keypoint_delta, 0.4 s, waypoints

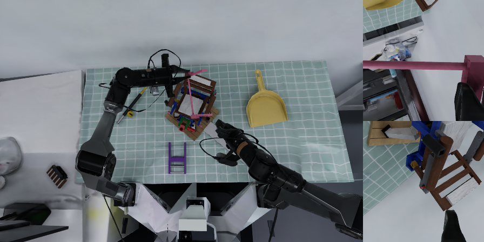R 98 779 226, -37 59 72, -76 -64 14, 37. L -30 713 396, 85 44 30, -12 -38 92, 13. Camera 1062, -6 95 30, 100 6 0

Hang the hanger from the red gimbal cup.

R494492501502476522500493502 L534513530513482484512469507
